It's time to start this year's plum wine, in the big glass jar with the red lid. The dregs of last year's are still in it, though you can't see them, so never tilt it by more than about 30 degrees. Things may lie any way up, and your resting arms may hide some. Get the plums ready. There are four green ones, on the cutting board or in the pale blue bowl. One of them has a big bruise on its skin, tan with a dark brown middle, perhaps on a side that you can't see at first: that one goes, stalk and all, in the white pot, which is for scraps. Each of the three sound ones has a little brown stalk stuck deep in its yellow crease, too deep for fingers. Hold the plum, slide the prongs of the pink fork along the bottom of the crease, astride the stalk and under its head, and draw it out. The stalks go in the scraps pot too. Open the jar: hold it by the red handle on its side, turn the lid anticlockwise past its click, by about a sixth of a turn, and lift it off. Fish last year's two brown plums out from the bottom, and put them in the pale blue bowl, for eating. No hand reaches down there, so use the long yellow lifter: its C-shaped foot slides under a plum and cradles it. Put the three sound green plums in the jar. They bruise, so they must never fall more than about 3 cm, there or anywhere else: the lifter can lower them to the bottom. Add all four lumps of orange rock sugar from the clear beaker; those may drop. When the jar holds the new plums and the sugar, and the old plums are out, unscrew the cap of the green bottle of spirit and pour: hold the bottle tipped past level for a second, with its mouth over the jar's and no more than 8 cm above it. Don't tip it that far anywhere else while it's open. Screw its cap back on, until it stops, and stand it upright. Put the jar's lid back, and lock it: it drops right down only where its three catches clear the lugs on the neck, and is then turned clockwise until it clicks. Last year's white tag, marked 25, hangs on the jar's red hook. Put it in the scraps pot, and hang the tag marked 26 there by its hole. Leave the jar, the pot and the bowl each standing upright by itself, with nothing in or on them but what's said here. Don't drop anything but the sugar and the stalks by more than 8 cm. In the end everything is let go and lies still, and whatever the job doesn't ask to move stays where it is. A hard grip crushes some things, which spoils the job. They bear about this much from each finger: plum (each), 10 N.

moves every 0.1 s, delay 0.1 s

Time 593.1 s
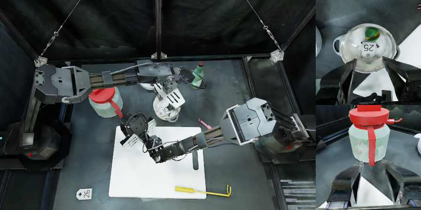C563 R467686330433521571573501568034 L511685344502600500561499421049

L501442490495500478500
L498448490494499477500
L495454488493498478500
L493457487493498478500
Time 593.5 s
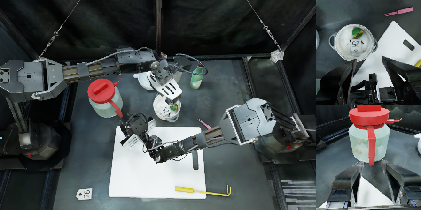C563 R467686330433521571573501568034 L513666339527596494558479421049

L491459484493497478500
L490460483494497477500
L488462480494496478500
L487464480494496478500
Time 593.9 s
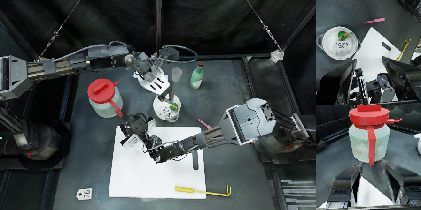C563 R467686330433521571573501568034 L511651333552585490552459425049

L484468477494496478500
L482470474494496478500
L479475471494496480500
L478479470493496481500
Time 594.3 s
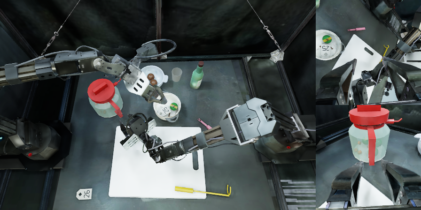C563 R467686330433521571573501568034 L506638325574567489542442430049

L483487478495497486500
L482493479495496488500
L478495476494496488500
L478496475495497488500
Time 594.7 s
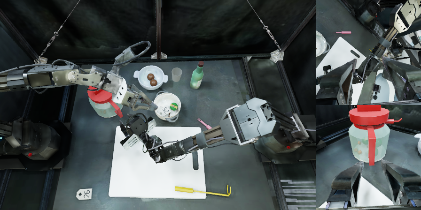C563 R467686330433521571573501568034 L500630316586550489532430436049

L476501474495497489500
L473506474494497491500
L472507472494498491500
L481509482496499495500
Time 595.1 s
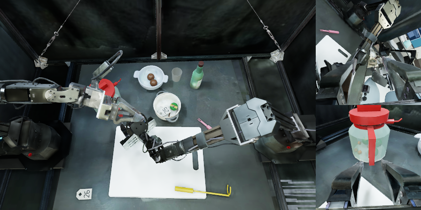C563 R467686330433521571573501568034 L491627305593534489522421442049

L481513482497499496500
L477518481496499497500
L471520474495500497500
L480518482497500499500
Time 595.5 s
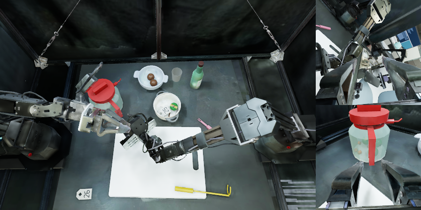C563 R467686330433521571573501568034 L484627297596525487515416447049

L481522484498501501500
L478526483498501502500
L473529477498502502500
L480525483499501503500
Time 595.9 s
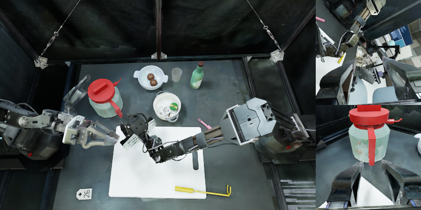C563 R467686330433521571573501568034 L476630290597520484510413451049

L481528485500502504500
L479533486500503506500
L474537480501505506500
L481530485502503505500
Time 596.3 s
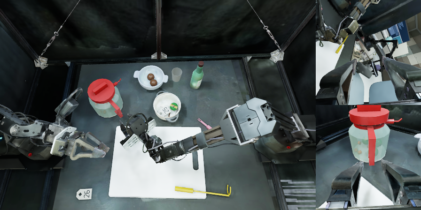C563 R467686330433521571573501568034 L468636283596520480509411455049

L482532487505504506500
L480535487506504507500
L475540484506506507500
L481534487506505506500
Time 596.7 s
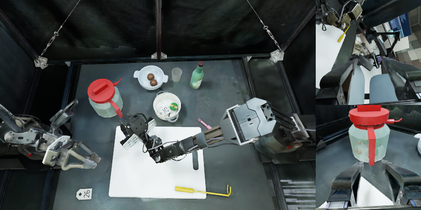C563 R467686330433521571573501568034 L461643277594524474510411455049

L482534489509505506500
L481539490511504508500
L476543486513507508500
L483535491512505506500
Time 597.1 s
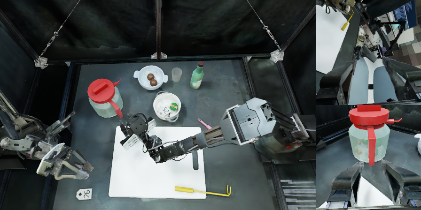C563 R467686330433521571573501568034 L454651271590530469512414451049

L483536493515505506500
L482541493519505506500
L481539492519506506500
L481539494521505505500
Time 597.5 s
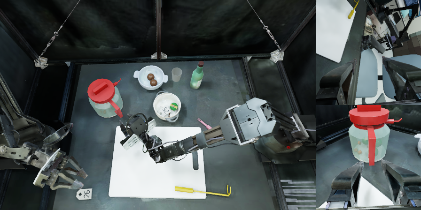C563 R467686330433521571573501568034 L448660266585540467514421441049

L482541496524504504500
L482541495528505502500
L483537496528505501500
L486532497527504499500
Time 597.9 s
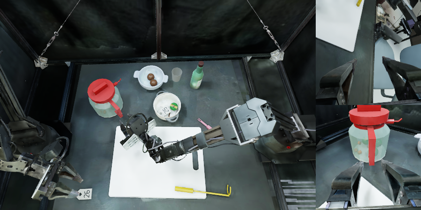C563 R467686330433521571573501568034 L442672263581552474515438423049

L487530498527503498500
L488528499527503496500
L489527499527503495500
L494518501519502496500
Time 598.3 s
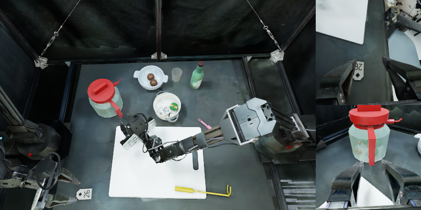C563 R467686330433521571573501568034 L437681260581557486511462408049

L495516502517501496500
L496517504517501495500
L494517503517502495500
L497512504513501497500
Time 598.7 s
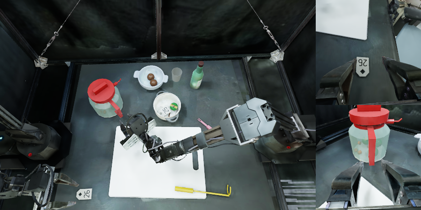C563 R467686330433521571573501568034 L434685258583556495508478403049

L498510505511501497500
L499510506511500496500
L499511506512501496500
L499511506511501496500
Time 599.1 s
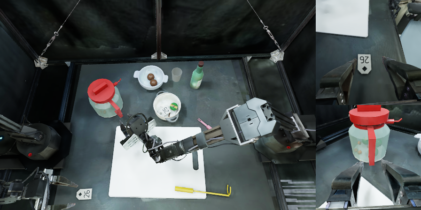C563 R467686330433521571573501568034 L433688258584555499507488401049

L499510506511500496500
L498509506511500496500
L500507507508500497500
L501504507506500498500
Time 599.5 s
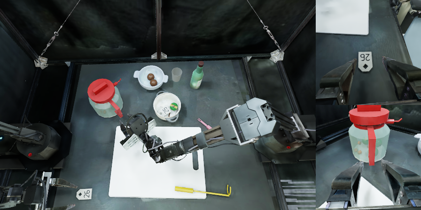C563 R467686330433521571573501568034 L432691257585552503506496400049

L502503508505500499500
L502502507504500499500
L502502507504500499500
L502502507504500499500
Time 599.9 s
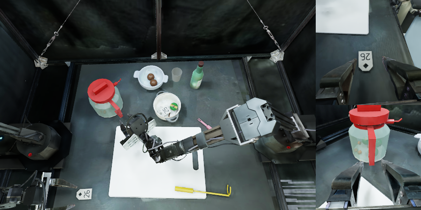C563 R467686330433521571573501568034 L432691257585552504506497400049

L502502507504500499500
L502502506503500499500
L501501505
L501500504
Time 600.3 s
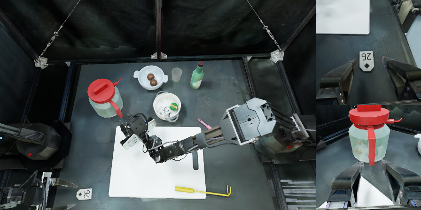C563 R467686330433521571573501568034 L432691258586551505506499400049

L501500502
hold
hold
hold
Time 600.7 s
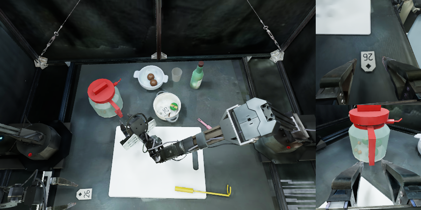C563 R467686330433521571573501568034 L432692258586551505506500400049

L507505500
L514511501500501500500
L516515502
L515516502500501500500
L509516501
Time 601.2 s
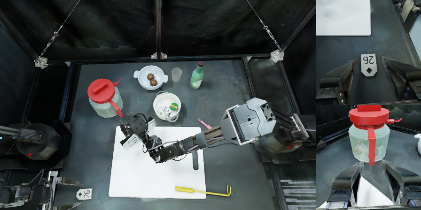C563 R467686330433521571573501568034 L436695259586551504505500400049

L504515500
L501510500
L501505501
hold
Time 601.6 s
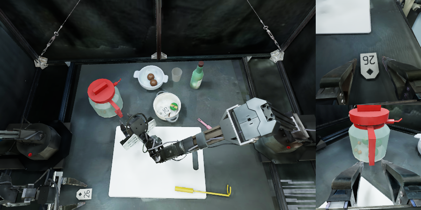C563 R467686330433521571573501568034 L438699259586550503503501400049

hold
L500501501499499501460
L500501500499499501460
L500500501499499500464
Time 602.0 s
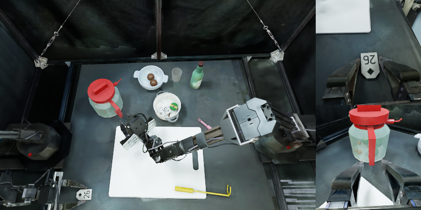C563 R467686330433521571573501568034 L438699259586551503503501400035

L500500501499499500466
L500500501500499500466
L500500501500500500466
L500492500
